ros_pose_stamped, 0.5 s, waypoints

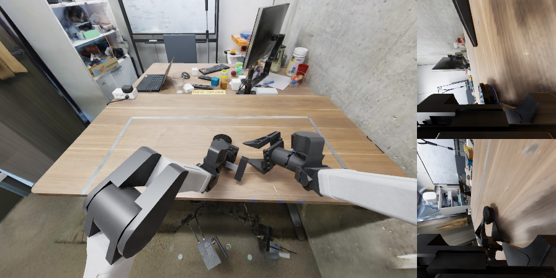R 434 -105 103, 73 53 -42, -35 -24 -91, 74. L 527 -8 33, 82 -40 -40, -36 19 -91, 54. Camera 98 28 532, 69 2 -73, 2 -100 -1
right_pose: {position: {x: 0.4337, y: -0.1048, z: 0.1033}, orientation: {x: -0.750, y: 0.385, z: -0.241, w: 0.480}}
right_gripper: {position: 0.0740}
left_pose: {position: {x: 0.5265, y: -0.0081, z: 0.0333}, orientation: {x: -0.439, y: 0.714, z: -0.462, w: 0.291}}
left_gripper: {position: 0.0545}

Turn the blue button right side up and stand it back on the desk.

right_pose: {position: {x: 0.4414, y: -0.1004, z: 0.0969}, orientation: {x: -0.750, y: 0.386, z: -0.242, w: 0.480}}
left_pose: {position: {x: 0.4829, y: 0.0172, z: 0.0598}, orientation: {x: -0.445, y: 0.714, z: -0.458, w: 0.288}}
left_gripper: {position: 0.0560}
